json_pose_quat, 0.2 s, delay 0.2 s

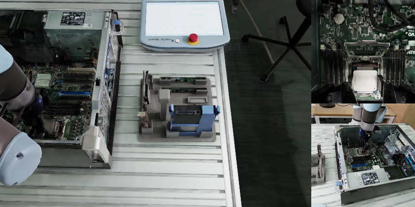R 336 -51 52, 0 1 -100, 100 0 0, 44. Camera 60 -361 734, 46 2 -89, 2 -100 -1
{"arm": {"position": [0.336, -0.051, 0.052], "rotation": [0.001, -0.707, -0.707, -0.003], "gripper": 0.044}}

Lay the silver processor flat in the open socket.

{"arm": {"position": [0.336, -0.051, 0.046], "gripper": 0.004}}
